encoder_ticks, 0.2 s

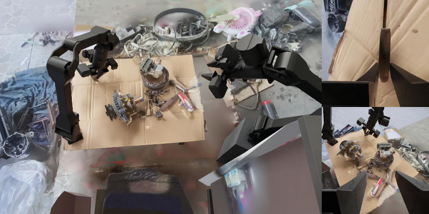R joints 1 63 83 -59 2 2, 132 -136 334, 36 69 -62, 89 -46 0, 43. L joints 42 118 82 -78 -15 -63, 278 333 35, -27 38 -88, 55 -69 -47, 13. Camera -282 12 990, 39 1 -92, 1 -100 -1
2055,2759,2990,1380,2067,2065,43,2528,3396,2986,1160,1882,1328,13

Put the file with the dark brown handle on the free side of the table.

2055,2759,2990,1380,2067,2065,43,2531,3395,2982,1163,1882,1330,0
